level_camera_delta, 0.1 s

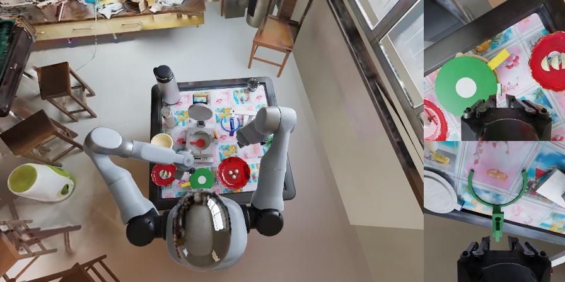R 338 1207 458, 58 77 27, -42 0 91, 34. L -141 1227 246, 0 100 -1, -90 0 43, 19. Camera 1361, 0 94 34, 100 0 0

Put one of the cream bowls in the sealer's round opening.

R500500500500500500502 L499496500500500500501
